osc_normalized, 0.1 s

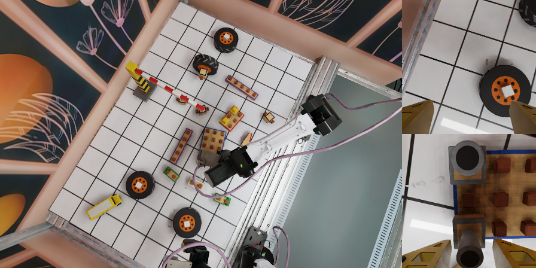R 262 52 54, 24 4 -97, 24 -97 2, 37. L 237 377 184, 54 17 -83, 29 -96 0, 62. Camera 302 123 924, 8 -16 -98, -89 -46 0

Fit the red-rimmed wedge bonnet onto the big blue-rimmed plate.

[-0.002, -0.024, 0.127, -0.016, 0.018, 0.000, 0.19, 0.064, -0.091, 0.082, -0.060, 0.020, -0.031, -0.79]
